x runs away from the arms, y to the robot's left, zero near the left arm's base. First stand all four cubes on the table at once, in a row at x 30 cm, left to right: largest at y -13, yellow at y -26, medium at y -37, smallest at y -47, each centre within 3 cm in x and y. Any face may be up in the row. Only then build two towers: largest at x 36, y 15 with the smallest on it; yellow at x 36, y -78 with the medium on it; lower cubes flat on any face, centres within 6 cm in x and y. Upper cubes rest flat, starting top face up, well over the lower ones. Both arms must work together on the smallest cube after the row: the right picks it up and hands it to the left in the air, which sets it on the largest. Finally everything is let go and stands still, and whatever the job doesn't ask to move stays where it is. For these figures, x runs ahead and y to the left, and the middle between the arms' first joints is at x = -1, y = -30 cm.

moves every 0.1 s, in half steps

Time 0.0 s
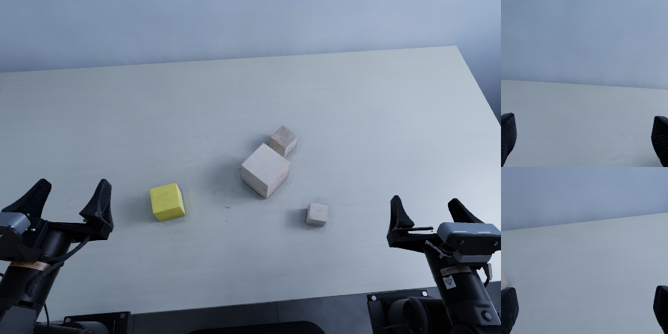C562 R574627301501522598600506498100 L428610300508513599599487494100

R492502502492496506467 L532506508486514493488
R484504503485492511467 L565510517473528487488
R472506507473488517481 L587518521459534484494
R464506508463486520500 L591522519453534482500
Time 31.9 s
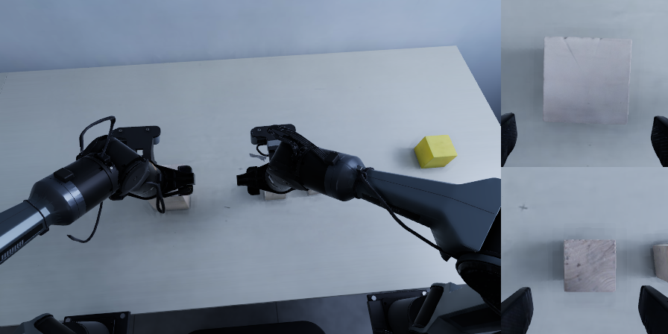C562 R511650320498595530600499509079 L451643313496596528600501509100

R504498504
hold
hold
hold
R502526504498502500500 L501524512500502500500
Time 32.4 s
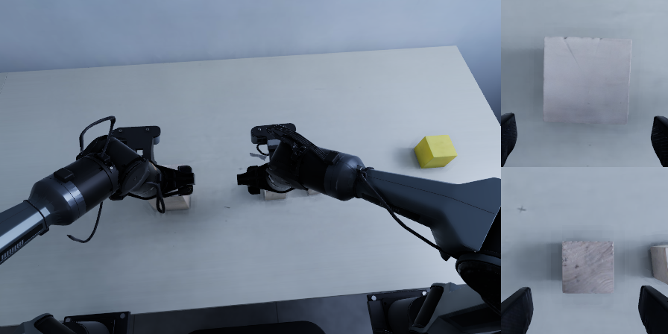C562 R511650320499595530600498508079 L451643313496596528600501509100

R504552508 L503548524
R505580516 L500576534
R505594524 L498592536
R503580524 L495580526
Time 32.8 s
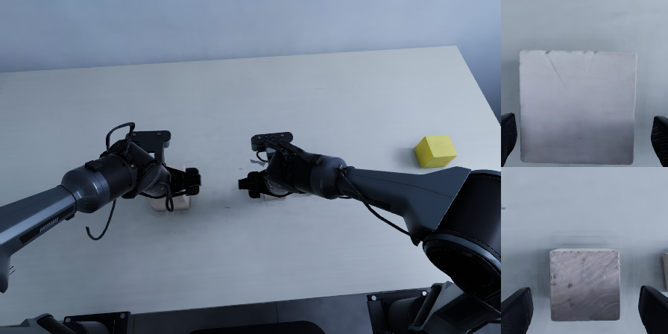C562 R512662322501596529600497507079 L452655318496596527600502507100

R501560518 L493562520
R499532510 L493534510
R502516506 L494518506
R504508502 L494508500
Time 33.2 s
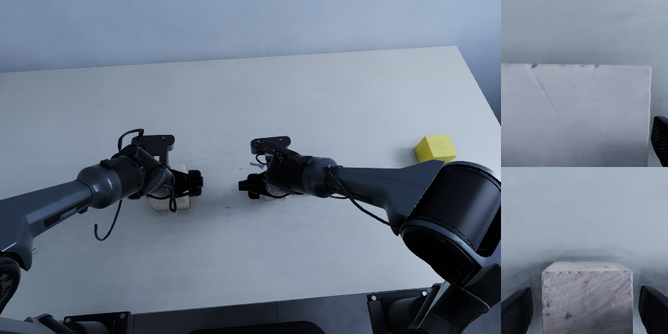C562 R512668324500596530600497508079 L452660320497596528600502507100

R504506500 L494506498
R504506500500500502485 L492506498500500498494
R504506500500502502485 L492506498500500498494
R504506500500502502467 L494506498500500498471
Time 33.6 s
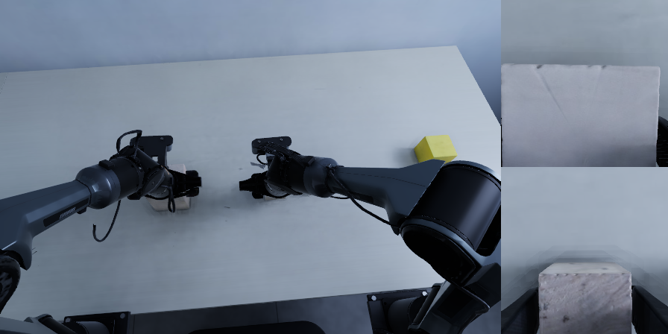C562 R512668324500596530600498507058 L451661320497596528600501507088

R502504500500500500473 L498502498500500498474
R502502498500500500486 L500500500500500500487
R502502498500500500490 L502500500500500500490
R502502498500500500490 L502500500500500500490
R502502498500500500490 L502500500500500500490
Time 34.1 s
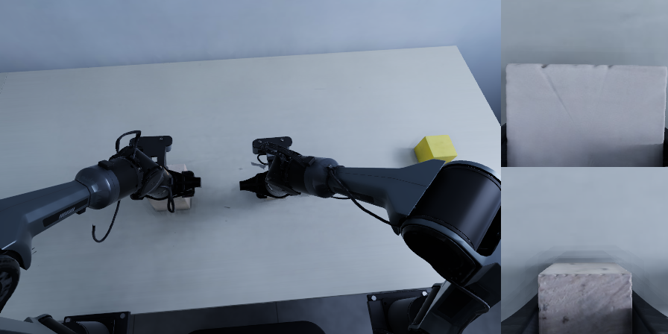C562 R512668325499595530600498507048 L451661320497596528600501507079

R502482498 L496480500
R500460498 L488460501
R512424501 L450454505500492500490
R520392505 L415448516502486498490
